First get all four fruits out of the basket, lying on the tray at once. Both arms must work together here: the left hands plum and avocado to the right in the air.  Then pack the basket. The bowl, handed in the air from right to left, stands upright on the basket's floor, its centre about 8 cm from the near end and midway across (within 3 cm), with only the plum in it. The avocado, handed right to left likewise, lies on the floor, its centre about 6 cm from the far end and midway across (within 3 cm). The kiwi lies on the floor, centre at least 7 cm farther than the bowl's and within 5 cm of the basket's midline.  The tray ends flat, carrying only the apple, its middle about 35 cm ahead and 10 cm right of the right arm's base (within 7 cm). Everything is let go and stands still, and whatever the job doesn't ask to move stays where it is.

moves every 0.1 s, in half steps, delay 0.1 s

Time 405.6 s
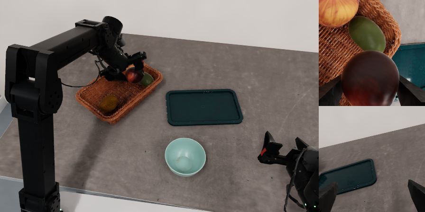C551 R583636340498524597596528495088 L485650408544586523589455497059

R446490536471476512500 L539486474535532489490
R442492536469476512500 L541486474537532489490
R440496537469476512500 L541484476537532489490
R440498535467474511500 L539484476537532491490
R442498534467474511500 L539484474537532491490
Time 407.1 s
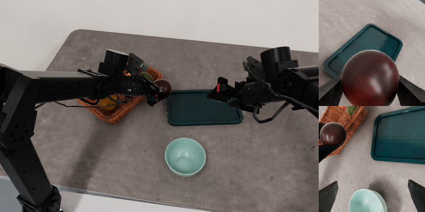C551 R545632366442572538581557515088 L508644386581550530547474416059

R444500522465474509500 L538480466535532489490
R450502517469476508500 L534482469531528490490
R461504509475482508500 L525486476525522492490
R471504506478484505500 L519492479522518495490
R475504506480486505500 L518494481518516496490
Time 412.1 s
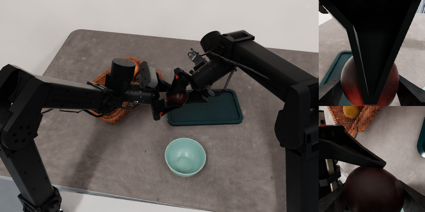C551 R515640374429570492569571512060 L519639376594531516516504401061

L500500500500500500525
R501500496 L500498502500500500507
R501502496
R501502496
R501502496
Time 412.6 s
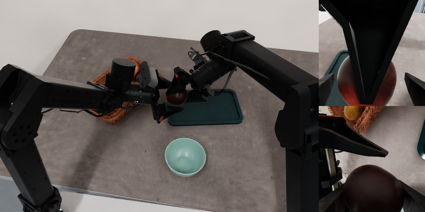C551 R515640375429570493569571512059 L519639376593532516516503401087

hold
hold
L494498499
L488498498
L473492496
L465488495
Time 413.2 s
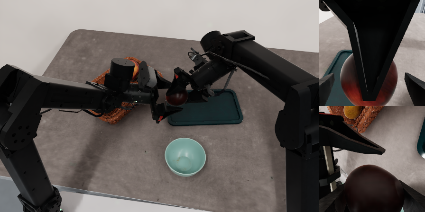C551 R515640374429570493569571512059 L518639375593532516516502401087

R506494501 L454484492
R514486502 L448484489
R530484512504500497490 L447486495502502502500
R541484519505500493490 L450490501505502505500
R549506532510498484490 L458500514509502509500
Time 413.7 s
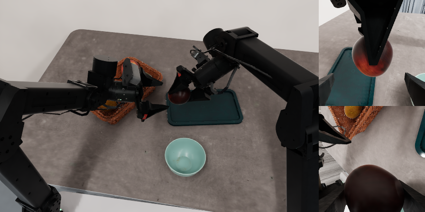C551 R517637375430571493570570513059 L507635375593532516516503401087

R554528541513498478490 L463504525512504512500
R557544545515500474490 L467510537514504516500
R555542547516500473490 L467518541517504518500
R553540549518498473490 L470522543517506520500
R554540551518498473490 L468522547517504520500
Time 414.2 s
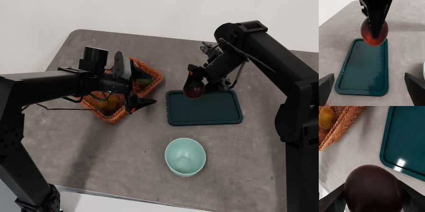C551 R531643384444583501581555520059 L499636383590540518513514402087

R554542553518498473490 L468522547517504522500
R554542553518500473490 L468522547517504522500
R556540555520500473490 L468522545517504522500
R554540555520500473490 L466522545517502520500
R554540557520498473490 L466522547517502520500
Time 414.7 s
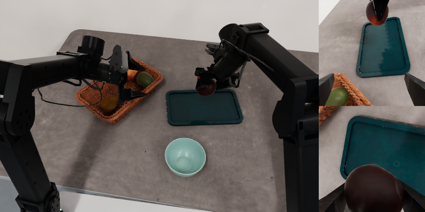C551 R543652395462592513590533527059 L492640394584550521507528404087

R554542555518498473490 L466520549517504522500
R552542551518500473490 L468522547517504522500
R549544550519500475490 L468522545515504522500
R534552538514500484490 L466522545515502520500
R524560525509500491490 L466522547515502520500
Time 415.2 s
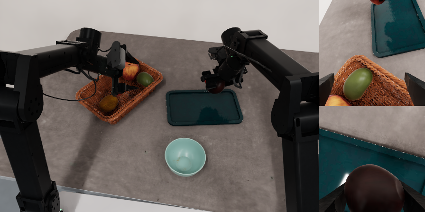C551 R555661405481595525594511532059 L486644406576559526500541409087

R510556515 L466522547515502520500
R504550512 L468522547515504522500
R501534510 L470520543515504520500
R501522508 L473518536512502516500
R501514506 L478516527508502513500
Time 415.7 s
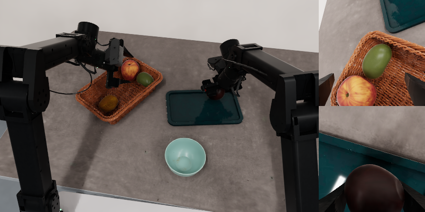C551 R557671407483595527594507532059 L479648417568566533491551415087

R501512504 L484512516505502509500
R503510504500502500520 L488512512503502508500
R501506504500502500520 L488510512503500508500
R501506504500502500517 L486510514503500508500
R501506504 L488510514503500508500
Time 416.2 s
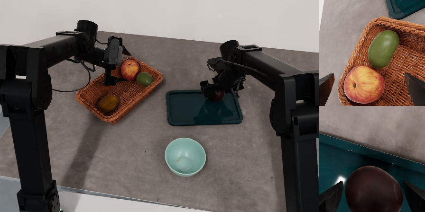C551 R557672407483595527594507532076 L476650421564568535486555418087

R501506504 L489510512503500506500
R501504504 L489510510503500506500
L488510512503500506500
L489508510
L493506505
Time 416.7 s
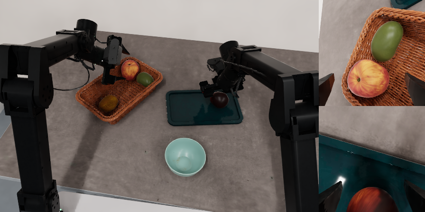C551 R556673407483595527594507532077 L474651424562569537484557419087

L496504501
L498506498
L496506499
L496506499
L498506498
L498504498
hold
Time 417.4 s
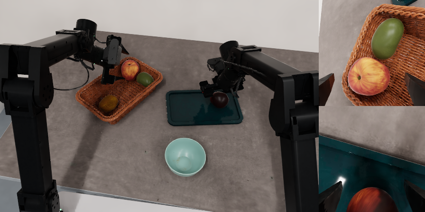C551 R557673407483595527595507532077 L474651424561570537484557420087

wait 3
R502496498 L501508506
R502490498 L502516512
R503476495 L506530525
R505460493 L509538537
R509442489 L512544541
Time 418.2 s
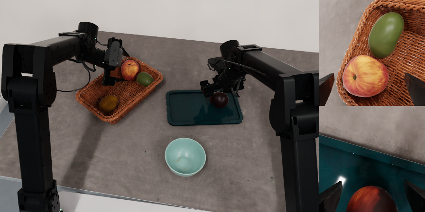C551 R557671407484595527595507532077 L474656427561571536484556419087

R510432486 L515544538502500502500
R513432480506498501500 L515534532
R516436473512496502500 L514526526
R520444471519494505500 L509516519
R518452473525492509500 L508514511
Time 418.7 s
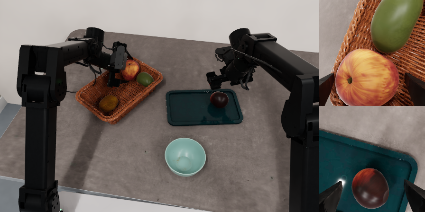C551 R560657403483593532595506532077 L476665434560571537483557420087

R518456473530492510500 L506508503500500500460
R519454475532490510500 L504504501500500500460
R517452475532490510500 L504506497498498500460
R517454475532490510500 L504504497498498500460
R516454473534490509500 L504504497498500500460
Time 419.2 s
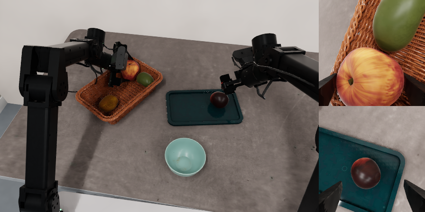C551 R566648395475583550593505537077 L476666435560570538483558420080

R518452473534490509500 L504504497498500500460
R518450473534490509500 L503490495
R516452471532490510500 L503474495
R511462478525492509500 L500452488
R506470485519492505500 L498434486
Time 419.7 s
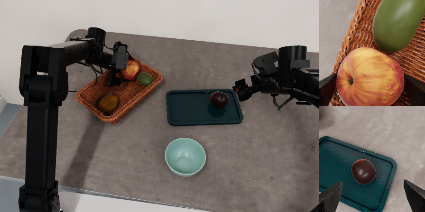C551 R572639388468568566591503542077 L476665434560572537483556419080

R503478490515494504500 L497430490
R501482490512494502500 L497440492
R499484492510496503500 L497456494
R499486494508496503500 L497462496
R497488496506496501500 L498462498
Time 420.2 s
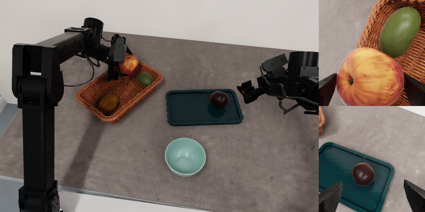C551 R573636386465561570590501544077 L476655432559572536482555419080

R497490496 L496464499
R497490494 L496466501
R497490494504498501500 L496468501
R497492494 L498468498
R497492494504496501500 L498466498
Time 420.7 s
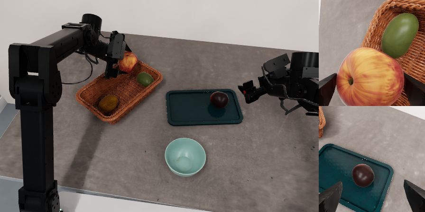C551 R573635386464560571590501544077 L476651430559572536483555418080

R497492496 L498472502
R497492496 L499478504
R495494497 L499482504
R495494497 L499484504
R496496499 L499484504
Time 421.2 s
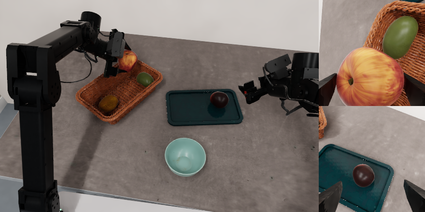C551 R574634386463559572589501545077 L476649430559572536483555418080

R498496498 L499484504
L501484504
L502488502
L502494500
hold
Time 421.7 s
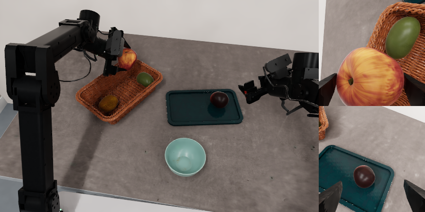C551 R573634385463559572589500546077 L475648431560571537483556419080

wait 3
L508496497
L515494494
L534484483
L549480477498502500490
L559480474
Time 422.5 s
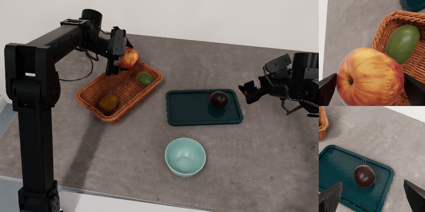C551 R573634385463559572589500546077 L479645429561570537483557420080

L559484472496502503490
L558496470
L560506469496502503490
L563512471
L563512471498500502490
